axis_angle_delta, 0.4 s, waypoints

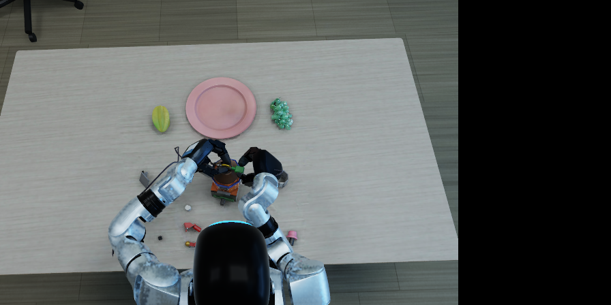R 312 -32 181, 21 82 -53, 97 -25 -2, 19, tips -51 69 118, -48 94 126, -62 41 42. L 323 11 180, -26 -73 -63, 95 -32 -3, 11, tips 5 79 129, 4 93 126, 45 43 58. Camera -10 0 1082, 38 0 -92, -4 -100 -1

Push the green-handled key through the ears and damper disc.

right rotation: -0.42 0.19 -0.89 0.5; gripper: 0.0; index: 0.0 0.0 0.0
left position: -0.1 0.0 0.0; rotation: 0.23 -0.59 0.77 0.5; gripper: 1.7; index: 0.0 -0.1 0.0
